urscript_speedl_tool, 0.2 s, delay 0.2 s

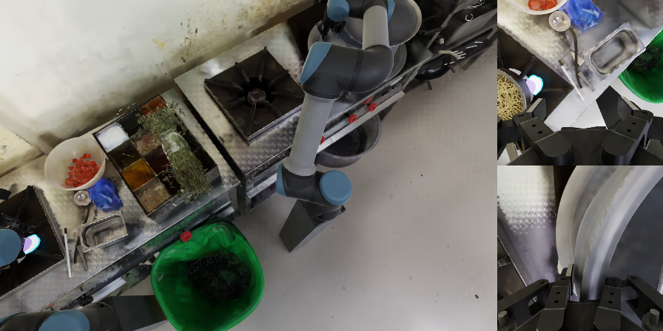R 349 1015 1053, 0 100 0, 97 0 23, 13. L -686 894 183, 1 100 2, 97 -1 -24, 85. Camera 1214, 0 92 39, 100 0 0

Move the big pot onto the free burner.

speedl(in_tool([0.001, 0.002, -0.039, 0.00, 0.00, 0.00]), a=5) # right
rq_move(255) # right
speedl(in_tool([0.000, 0.000, 0.000, 0.00, 0.00, 0.00]), a=5) # left
rq_move(0) # left
